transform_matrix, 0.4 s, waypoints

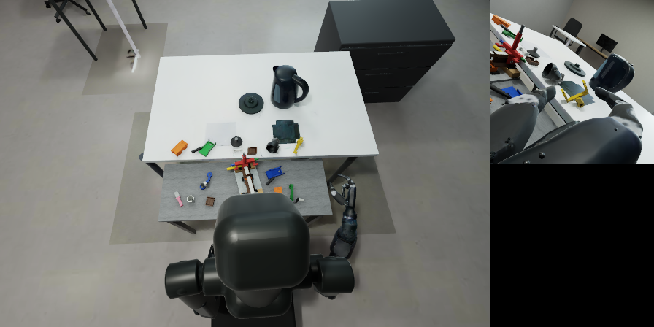R 355 -360 156, 75 66 -2, 57 -64 51, 44, tips -1 95 168, -4 159 182, -10 98 117, -31 99 119, -48 100 120. L 289 17 0, 23 -97 -13, 97 22 2, 15, tips -7 114 157, -7 157 166, 8 110 110, 33 113 109, 41 114 111. Camera 40 24 1092, 40 1 -92, -2 -100 -2
right matrix: -0.322 0.574 0.753 0.355 0.399 -0.639 0.658 -0.360 0.859 0.512 -0.023 0.156; gripper: 0.044; thumb: -0.001 0.095 0.168; index: -0.004 0.159 0.182; middle: -0.010 0.098 0.117; ring: -0.031 0.099 0.119; little: -0.048 0.100 0.120
left matrix: -0.008 0.974 0.226 0.289 0.131 0.225 -0.966 0.017 -0.991 0.021 -0.130 0.000; gripper: 0.015; thumb: -0.007 0.114 0.157; index: -0.007 0.157 0.166; middle: 0.008 0.110 0.110; ring: 0.033 0.113 0.109; little: 0.041 0.114 0.111

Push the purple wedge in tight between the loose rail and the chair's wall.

right matrix: -0.322 0.574 0.753 0.355 0.398 -0.639 0.658 -0.360 0.859 0.512 -0.022 0.156; gripper: 0.050; thumb: -0.001 0.096 0.168; index: -0.004 0.158 0.182
left matrix: -0.012 0.974 0.225 0.300 0.134 0.225 -0.965 0.018 -0.991 0.019 -0.133 0.001; gripper: 0.000
